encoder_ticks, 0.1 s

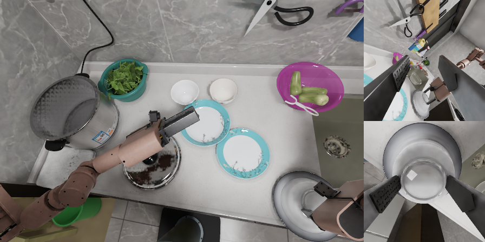R joints 13 57 -56 -108 85 40 28, 277 -432 78, 1 -1 -100, 69 -72 1, 82. L joints 61 80 140 96 108 8 -8, 430 -61 288, 52 -84 18, -62 -22 75, 51. Camera 244 -120 684, 38 19 -91, 15 -98 -14
2197,2700,1406,819,3019,2505,2371,82,2745,2957,3638,3140,3271,2138,1960,51

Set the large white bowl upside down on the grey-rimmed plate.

2199,2704,1402,819,3020,2502,2372,82,2745,2957,3638,3140,3271,2138,1960,50
